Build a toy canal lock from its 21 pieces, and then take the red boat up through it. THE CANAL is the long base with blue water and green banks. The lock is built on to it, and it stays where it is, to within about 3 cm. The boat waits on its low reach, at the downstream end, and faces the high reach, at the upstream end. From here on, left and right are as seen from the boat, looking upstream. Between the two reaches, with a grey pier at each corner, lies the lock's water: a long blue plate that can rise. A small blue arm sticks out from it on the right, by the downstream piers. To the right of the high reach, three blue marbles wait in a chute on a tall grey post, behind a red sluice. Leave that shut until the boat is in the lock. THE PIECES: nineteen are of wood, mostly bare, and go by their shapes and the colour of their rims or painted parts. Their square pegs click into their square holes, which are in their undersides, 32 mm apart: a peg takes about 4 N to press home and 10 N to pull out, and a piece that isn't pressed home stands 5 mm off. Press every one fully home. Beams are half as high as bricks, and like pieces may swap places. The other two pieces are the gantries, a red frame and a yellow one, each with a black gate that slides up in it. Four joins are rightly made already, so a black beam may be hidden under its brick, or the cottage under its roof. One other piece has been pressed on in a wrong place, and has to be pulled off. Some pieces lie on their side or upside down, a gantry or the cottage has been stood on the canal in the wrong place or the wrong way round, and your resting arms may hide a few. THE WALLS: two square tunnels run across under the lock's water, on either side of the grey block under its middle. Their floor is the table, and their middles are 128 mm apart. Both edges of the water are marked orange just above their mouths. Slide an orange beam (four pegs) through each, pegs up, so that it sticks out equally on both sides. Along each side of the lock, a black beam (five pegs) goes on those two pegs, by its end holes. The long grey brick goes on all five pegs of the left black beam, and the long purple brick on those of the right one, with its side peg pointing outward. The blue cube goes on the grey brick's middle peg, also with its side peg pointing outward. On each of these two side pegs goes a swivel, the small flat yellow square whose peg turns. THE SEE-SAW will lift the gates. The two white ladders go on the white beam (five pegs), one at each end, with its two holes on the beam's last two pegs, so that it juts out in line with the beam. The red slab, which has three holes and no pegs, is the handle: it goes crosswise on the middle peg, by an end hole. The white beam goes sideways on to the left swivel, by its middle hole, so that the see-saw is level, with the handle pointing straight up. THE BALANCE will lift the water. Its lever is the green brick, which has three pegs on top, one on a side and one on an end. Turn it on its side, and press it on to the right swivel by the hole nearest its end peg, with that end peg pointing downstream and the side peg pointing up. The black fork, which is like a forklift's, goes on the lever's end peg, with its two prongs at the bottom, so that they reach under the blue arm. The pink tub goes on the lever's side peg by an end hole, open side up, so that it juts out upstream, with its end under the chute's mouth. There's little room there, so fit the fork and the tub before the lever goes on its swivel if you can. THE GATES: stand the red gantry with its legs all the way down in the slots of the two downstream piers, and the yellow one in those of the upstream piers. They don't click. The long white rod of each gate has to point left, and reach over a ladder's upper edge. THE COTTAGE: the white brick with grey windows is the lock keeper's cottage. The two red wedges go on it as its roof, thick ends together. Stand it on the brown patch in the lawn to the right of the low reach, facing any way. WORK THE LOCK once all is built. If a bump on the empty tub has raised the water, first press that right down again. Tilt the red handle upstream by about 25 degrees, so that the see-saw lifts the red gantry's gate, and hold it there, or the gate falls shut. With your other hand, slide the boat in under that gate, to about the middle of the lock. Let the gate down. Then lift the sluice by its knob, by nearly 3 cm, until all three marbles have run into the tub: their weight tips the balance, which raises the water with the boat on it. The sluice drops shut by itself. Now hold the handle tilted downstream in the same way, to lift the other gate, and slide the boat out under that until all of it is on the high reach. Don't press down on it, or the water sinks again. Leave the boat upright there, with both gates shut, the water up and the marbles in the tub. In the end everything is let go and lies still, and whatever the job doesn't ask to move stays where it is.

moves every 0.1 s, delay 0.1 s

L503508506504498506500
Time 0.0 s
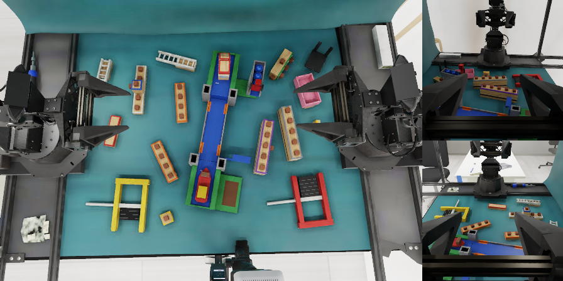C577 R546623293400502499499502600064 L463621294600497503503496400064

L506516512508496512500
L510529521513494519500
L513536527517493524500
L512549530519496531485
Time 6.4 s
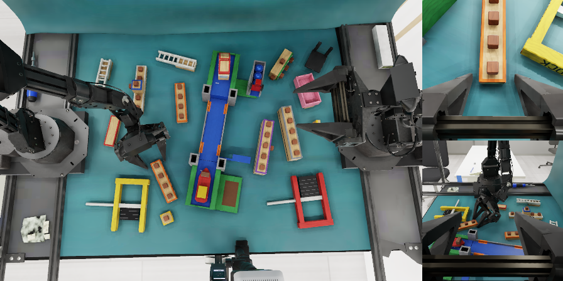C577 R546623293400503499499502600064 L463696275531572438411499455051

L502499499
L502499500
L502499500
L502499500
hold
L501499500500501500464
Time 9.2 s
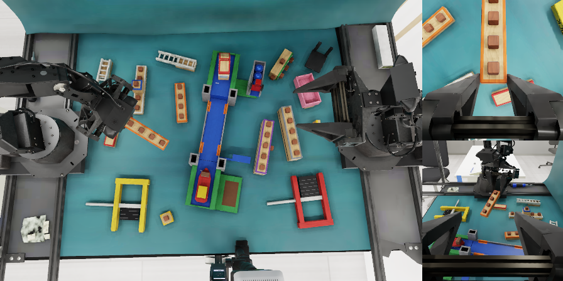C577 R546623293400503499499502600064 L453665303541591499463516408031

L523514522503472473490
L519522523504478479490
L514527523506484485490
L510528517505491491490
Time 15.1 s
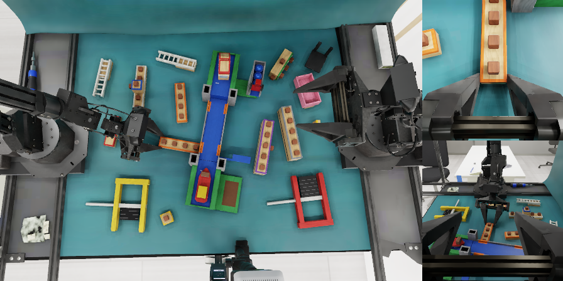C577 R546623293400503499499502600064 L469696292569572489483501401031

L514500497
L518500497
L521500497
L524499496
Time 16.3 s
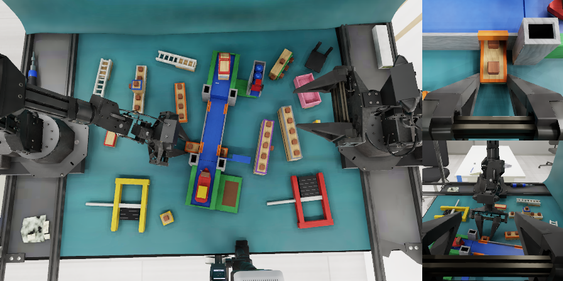C577 R546623293400503499499502600064 L489696289568572489483501401031

L507498499
L506498500
L504498500
L502498501
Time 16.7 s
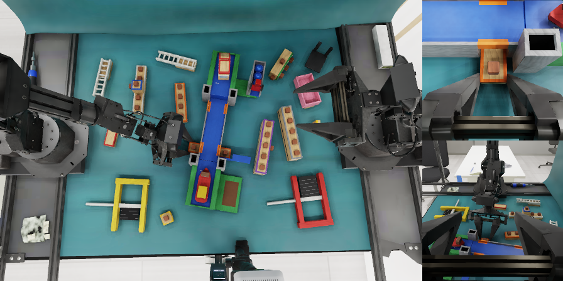C577 R546623293400503499499502600064 L491696288568572489483501401031

hold
hold
hold
L501498500
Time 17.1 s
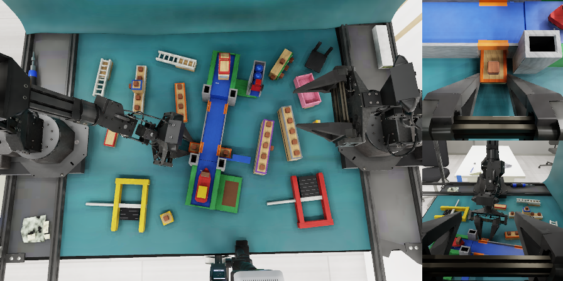C577 R546623293400503499499502600064 L491696288568572489483500401031

hold
L500499500500500500514
L500499500500500500507
L496495501
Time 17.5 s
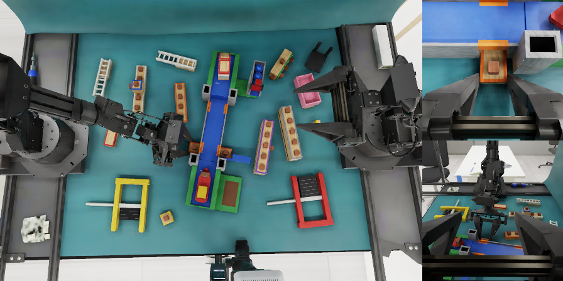C577 R546623293400503499499502600064 L491696288568573489484500401038

L493490501
L487484502
L480482503
L479484504
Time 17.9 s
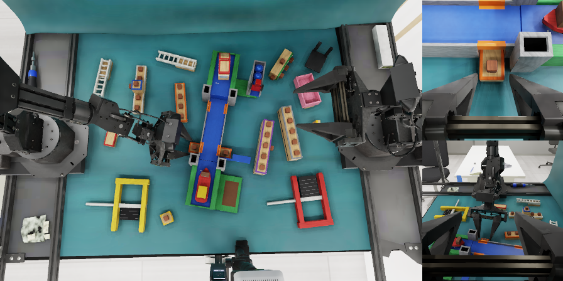C577 R546623293400503499499502600064 L488691288568572488483500401038

L481486506
L487493506
L492498505
L494501503
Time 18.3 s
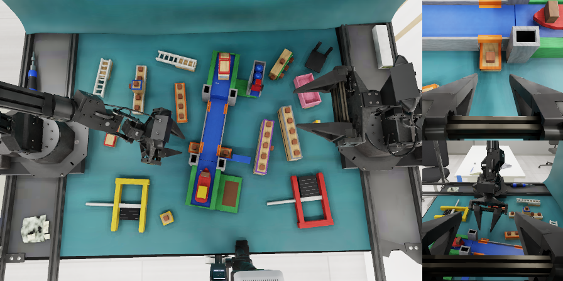C577 R546623293400503499499502600064 L484687289569572488482500402038

L495502503
L495502504
L495502504
L497501503
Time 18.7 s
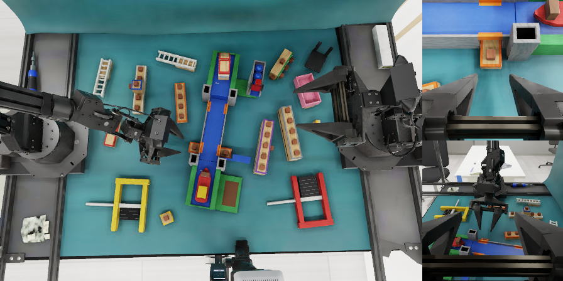C577 R546623293400503499499502600064 L483688289568572488483500401038

hold
hold
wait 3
L505496511505499501500
L510493522509498502500
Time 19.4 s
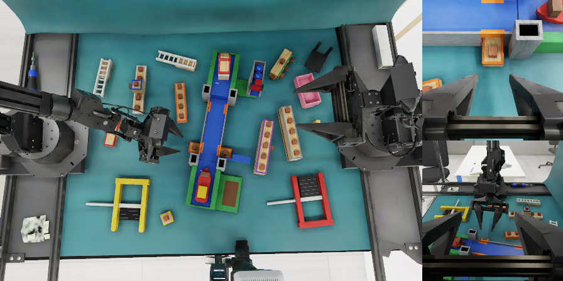C577 R546623293400503499499502600064 L483688290568573489483501401038

L516490539516498503500
L520490549520497504500
L517486561526497509511
L510490543517499509511
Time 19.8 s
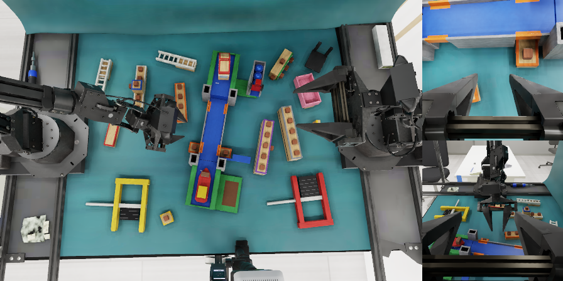C577 R546623293400503499499502600064 L487685305563577509485524404041

L507488547517500514508
L503487554514504522500
L498487563512506529500
L491492558504512533500
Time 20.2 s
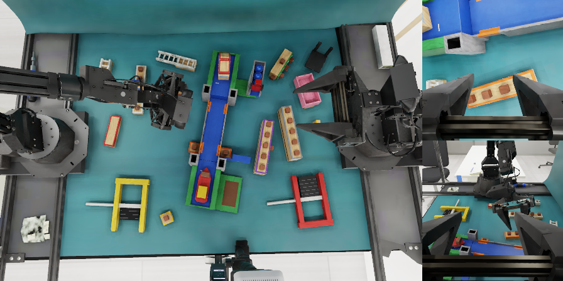C577 R546623293400503499499502600064 L487681327540588524465539415047

L487495553499517535500
L486499541491523531500
L487499533484527527500
L490500522478531518500
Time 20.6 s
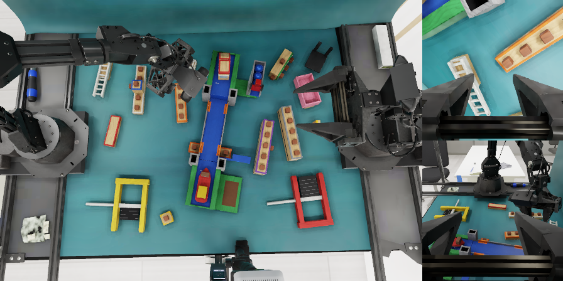C577 R546623293400503499499502600064 L482682340512599511433516428047

L494501515474532512500
L499501508472532502500
L502501505471532496500
L504499504473529491500
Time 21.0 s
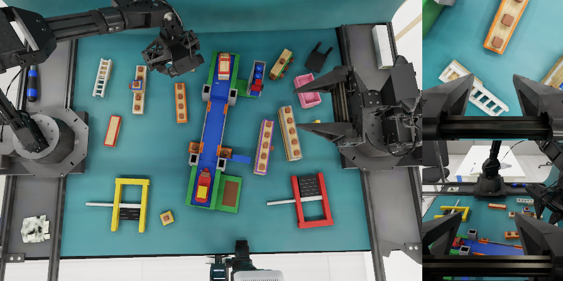C577 R546623293400503499499502600064 L479683344501597477408492462047

L504497505476526488500
L505499502481519488500
L505502498486514489500
L505508493492507493500
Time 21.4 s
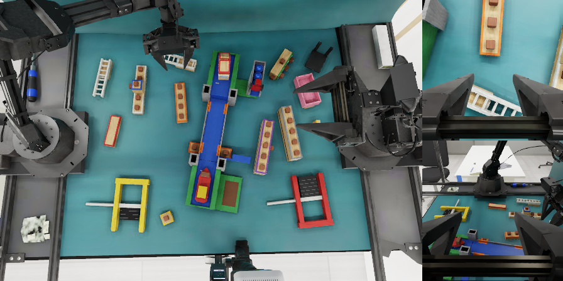C577 R546623293400503499499502600064 L478684345504589455401498488047

L505512490496503497500
L504508492
L502504493
L502501493
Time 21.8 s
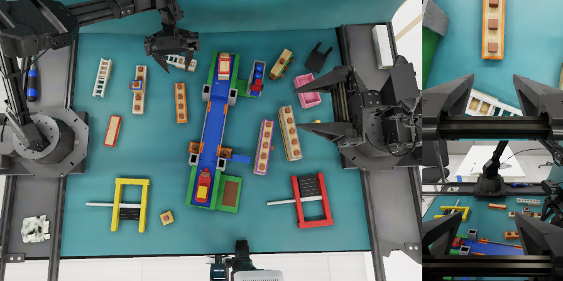C577 R546623293400503499499502600064 L479686345506588453401501489047

L502500493
L502500493
L502500494
L501500496
L501500498
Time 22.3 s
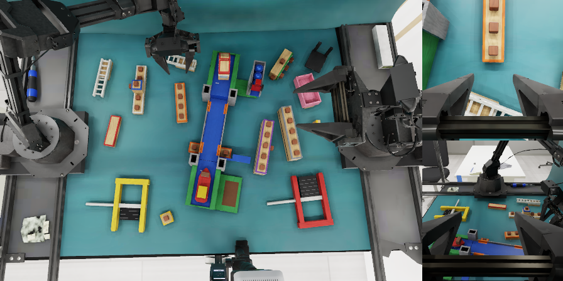C577 R546623293400503499499502600064 L479686343505587452400501491047

hold
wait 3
L501506495
L502514490
L502520487
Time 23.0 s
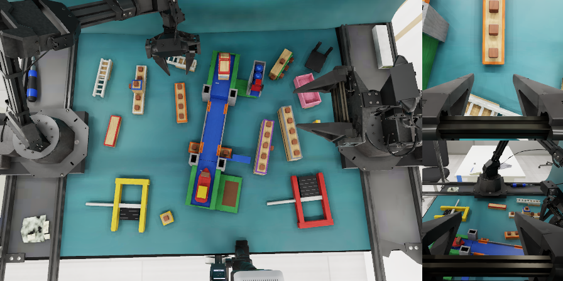C577 R546623293400503499499502600064 L480689342505587452400501491047

L502523486
L501520488
L500516490
L499510494
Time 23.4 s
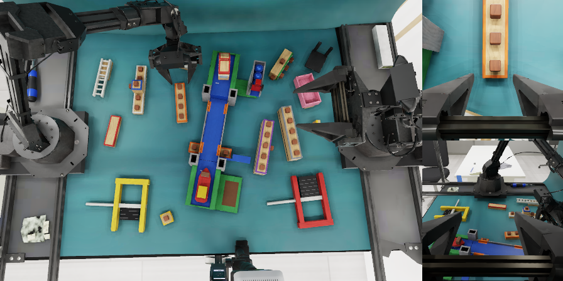C577 R546623293400503499499502600064 L480695338505587452400501491047

L499505498
L499503499
L499502499
L499502500
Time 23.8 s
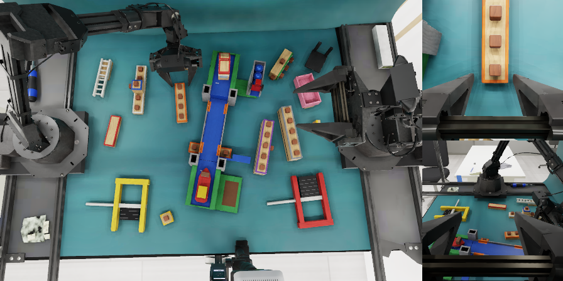C577 R546623293400503499499502600064 L480696338505587452400501491047

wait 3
L499500499500500500468
L499500499501500500468
L500500500501500500479
L500499500501500500486
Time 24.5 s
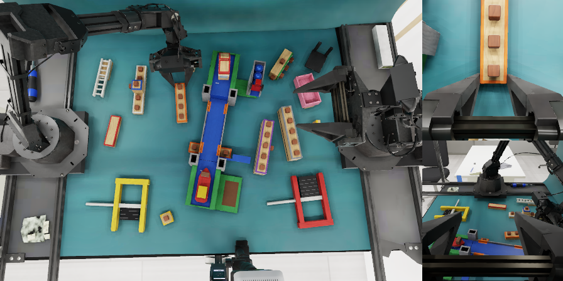C577 R546623293400503499499502600064 L480696337505587452400500491031

L500499500500500500486
L500499500500500500486
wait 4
L499485500
L499469500
L500454508
L501446518501498499490
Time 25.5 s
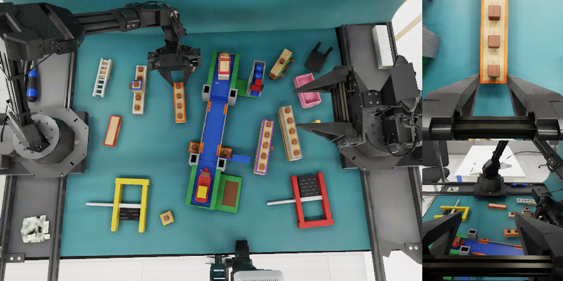C577 R546623293400503499499502600064 L479688337503587450400499492031

L500449513503483497490
L496454505505467497490
L491470492504458496490
L488485482502455496490
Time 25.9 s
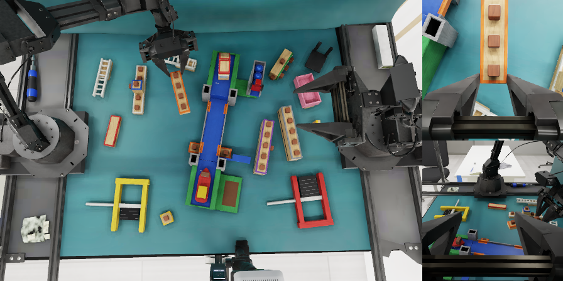C577 R546623293400503499499502600064 L478676337518588457407500462031

L482496480501453497490
L478500481500453498490
L473506483499453498490
L470512483498453497490
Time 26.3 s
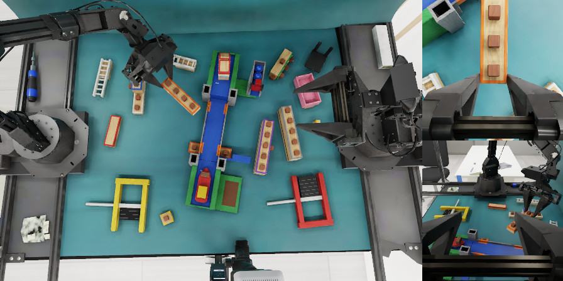C577 R546623293400503499499502600064 L470677329542588476449501414031

L478524486498460497490
L487535488498466498490
L501539492499480500490
L510539495500490501490
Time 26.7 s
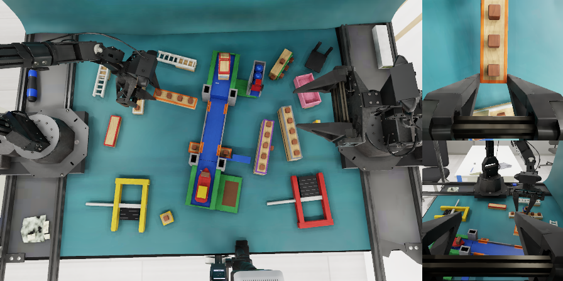C577 R546623293400503499499502600064 L466686326550586492481502402031

L516527496499496502490
L518515496498497502490
L514506499
L510502502
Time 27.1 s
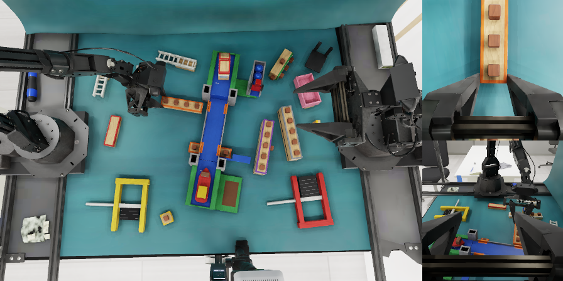C577 R546623293400503499499502600064 L471692323549587492483500401031

L505502504
L505501504
L504501504
L504501504
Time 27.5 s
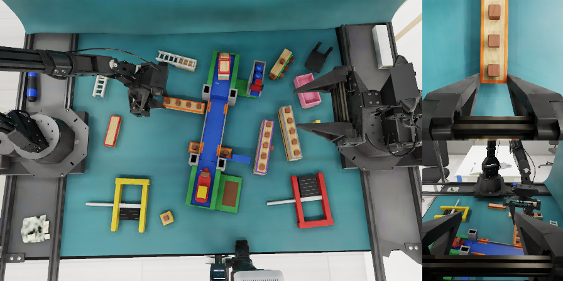C577 R546623293400503499499502600064 L471692324549587492484500401031

L503500503
L502501502
hold
hold
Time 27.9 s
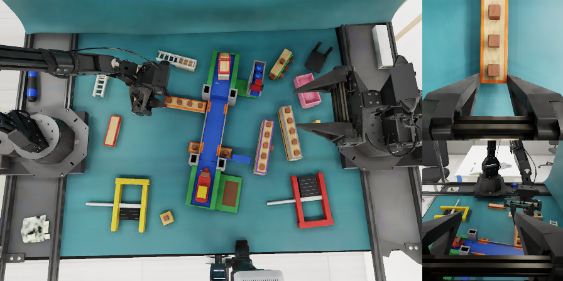C577 R546623293400503499499502600064 L472693324549587492484500401031

hold
hold
L500501501
L500503500
L500505500
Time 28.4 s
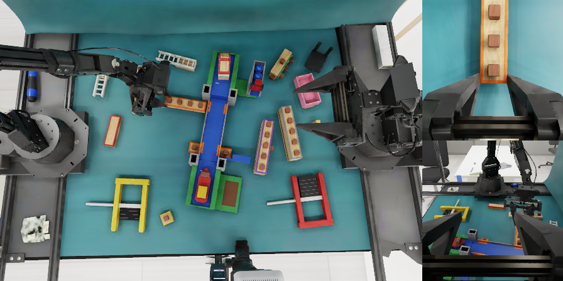C577 R546623293400503499499502600064 L472693324549587492484500401031

L499506500
L499506500
L499507501501500500490
L499505499
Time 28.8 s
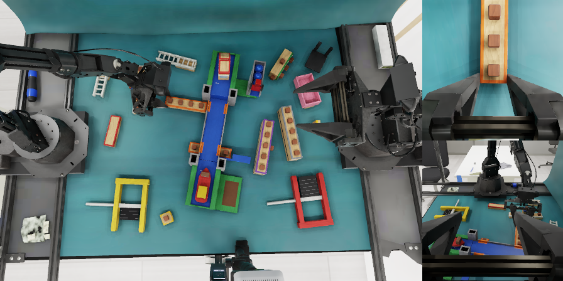C577 R546623293400503499499502600064 L473695325549587493485501401031

L499503499
L500503497
L501502496
L504501496
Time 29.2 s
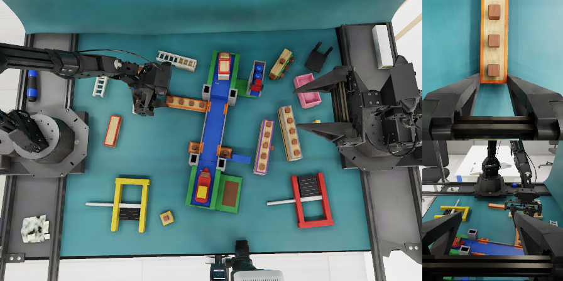C577 R546623293400503499499502600064 L473695325549587493485501401031

L506501497
L509500497
L511500497
L516499497
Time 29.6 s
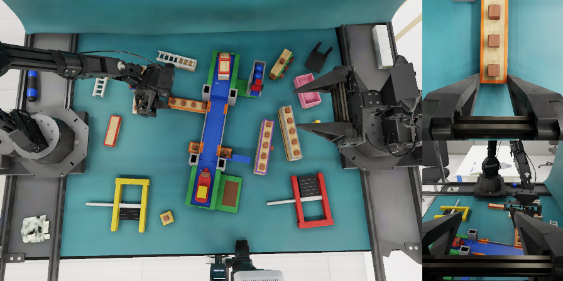C577 R546623293400503499499502600064 L476696324549587493485501401031

L518500496
L522500495
L524500495
L525499495
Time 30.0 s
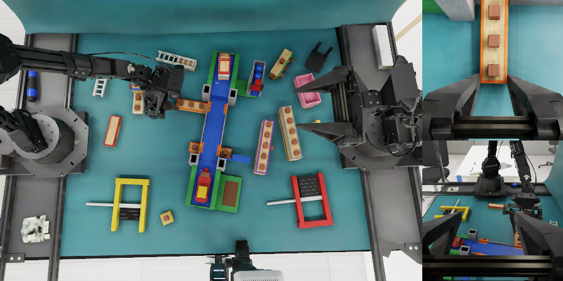C577 R546623293400503499499502600064 L483696322549587493485500401031

L526499496
L524499496
L521499496
L517499497
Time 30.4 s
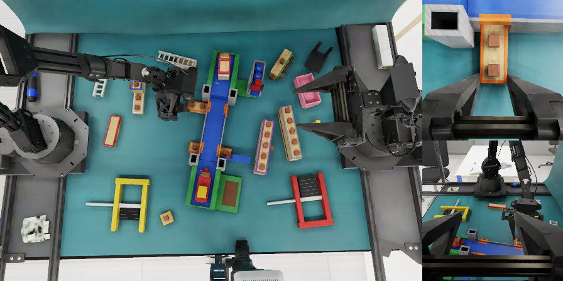C577 R546623293400503499499502600064 L491696321549587493485500401031

L514498497
L511498498
L510498498
L507499498
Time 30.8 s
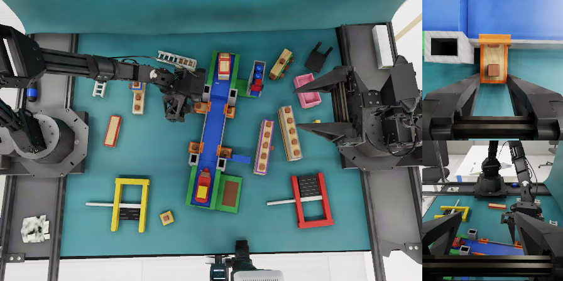C577 R546623293400503499499502600064 L495696320549587493485500401031

L506498498
L504498499
L503498499
L502498499
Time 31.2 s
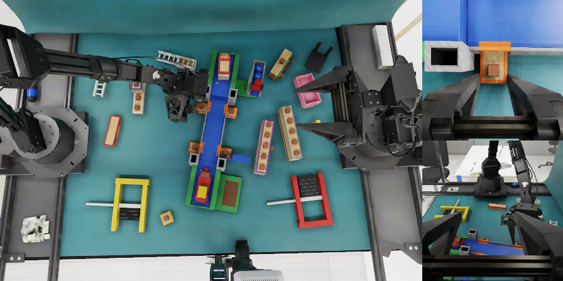C577 R546623293400503499499502600064 L496696320549587493484501401031

L501498499
L501498499
L501498499
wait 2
L501498500
L501498500
L501498500
L501498500
L500498501
L500499500500500500514
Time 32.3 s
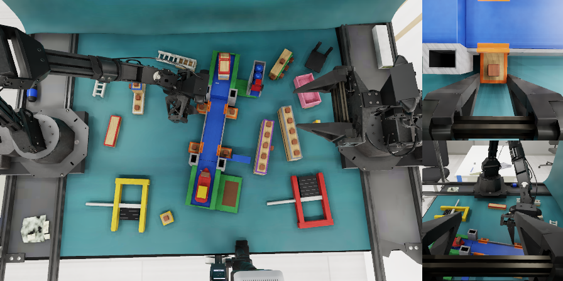C577 R546623293400503499499502600064 L496696320549587493484501401031

L500499500500500500507
L497494501
L495489501
L489483502
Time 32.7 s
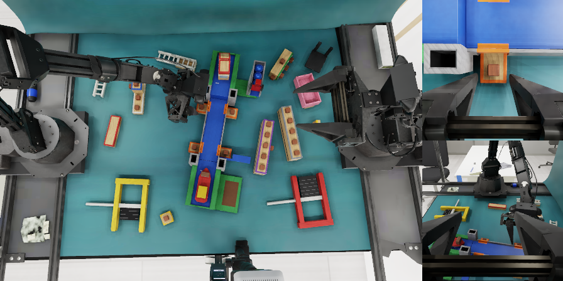C577 R546623293400503499499502600064 L496693320549587493483501401038

L485480502
L482483503
L482486505
L485494503
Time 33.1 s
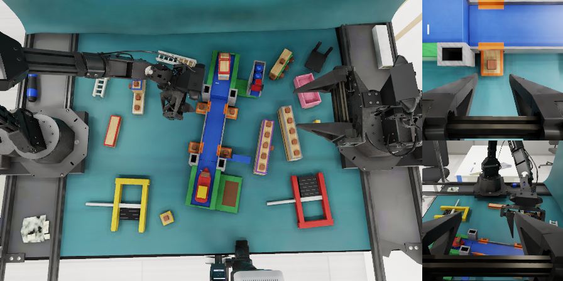C577 R546623293400503499499502600064 L493686320550586493483502402038

L490500503
L492504502
L493505502
L493505502
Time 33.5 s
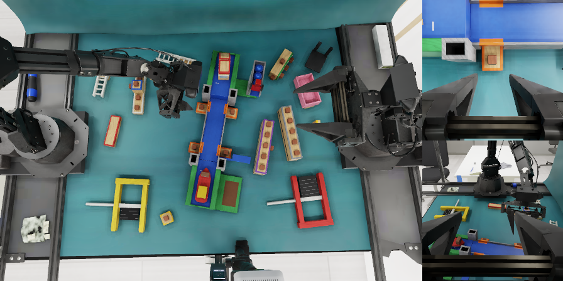C577 R546623293400503499499502600064 L493685320550586493483502402038

L493505502
L494504502
L497502501
hold
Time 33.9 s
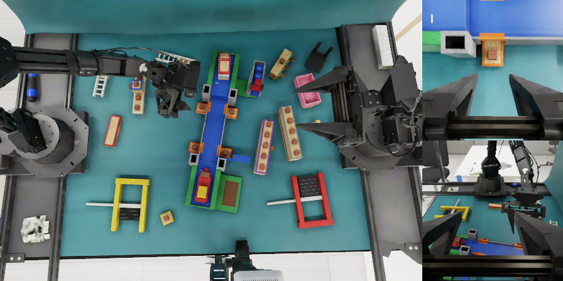C577 R546623293400503499499502600064 L491686320549587493484501401038

hold
hold
R496508501504500494500
R492515501508500488500
R485521501515499483500
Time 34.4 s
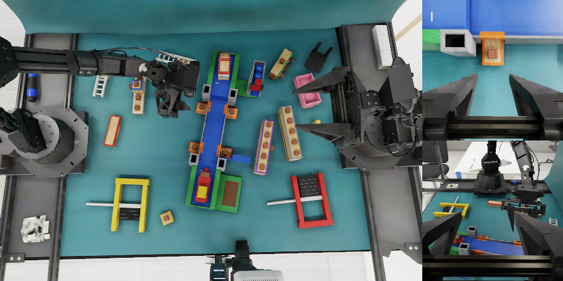C577 R545628293401512499498495600064 L491686320549587493484501401038

R481523500519497481500
R481531499523493475486
R483538498525491470486
R487540497525487468492
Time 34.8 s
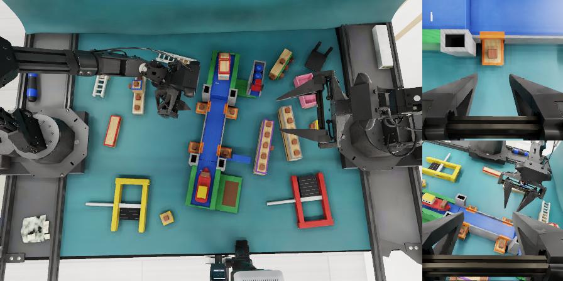C577 R539642293411545499484469594051 L491686320549587493484501401038

R490540497525484468500
R494538496522481468500
R498538495520480468500
R502535495517477468500
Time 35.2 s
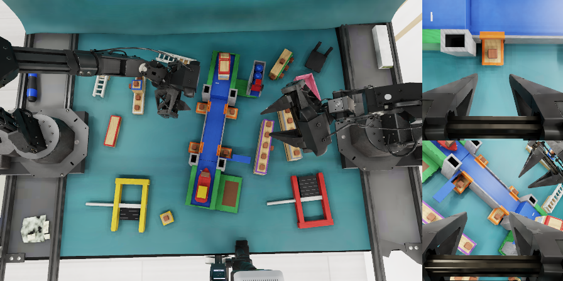C577 R538657293437578499447458573051 L491686320549587493484501401038

R505533495516476468500
R508529496513475468500
R510527496511473468500
R512521496507474471500
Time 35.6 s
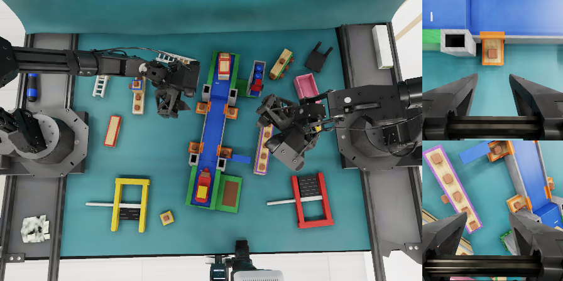C577 R542669292474596499413477544051 L491686320549587493484501401038

R513518496505476473500
R510515496502482480500
R508514496501486485500
R504514497500492492500
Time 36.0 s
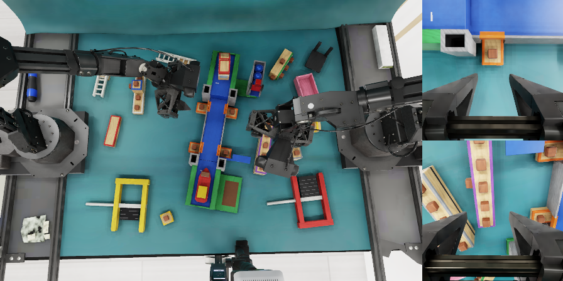C577 R545676292497600499403498524051 L491686320549587493484501401038

R501515498500497497500
R499508498
R501502499
R502498499
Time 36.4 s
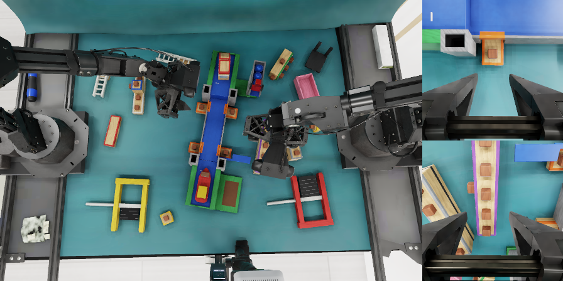C577 R545680292500600499402500522051 L491686320549587493484501401038

R503498499
R503498499
R503498499
R502498499
R501497499
